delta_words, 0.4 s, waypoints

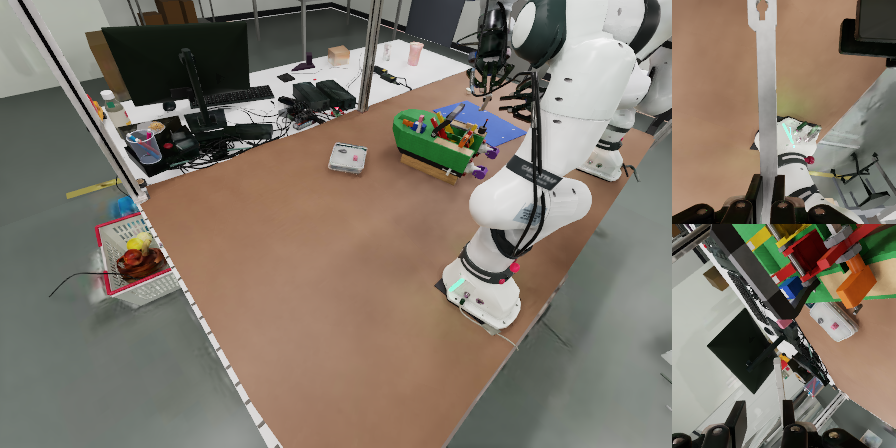R 592 407 953, -87 33 36, -2 72 -70, 29. L 493 364 893, 5 78 -63, 92 -28 -27, 11. Camera 752, 5 74 67, 100 -7 0

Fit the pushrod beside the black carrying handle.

R left 2 up 2 near 24 tipaway 6 ccw 7 tipleft 1 open 1 L right 1 down 1 away 2 tipaway 0 close 11
